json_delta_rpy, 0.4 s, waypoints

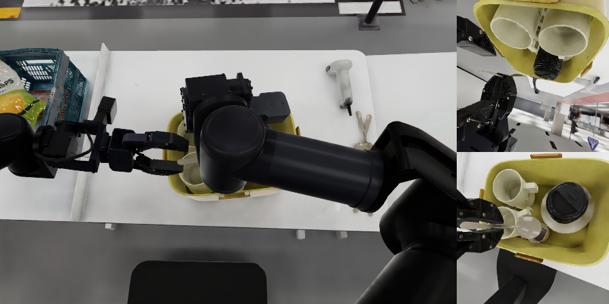R 359 -129 230, -4 17 -99, -98 -22 0, 8. L 354 -79 242, -4 -96 -29, 24 -29 93, 77. Camera 141 -202 845, 35 5 -94, -1 -100 -5

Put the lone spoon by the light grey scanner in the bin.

{"right": {"position": {"x": -0.1, "y": -0.1, "z": 0.1}, "rotation": {"roll": 0.0, "pitch": 0.1, "yaw": 0.1}, "grip": 0.00}, "left": {"position": {"x": -0.4, "y": -7.6, "z": -2.9}, "grip": 0.35}}
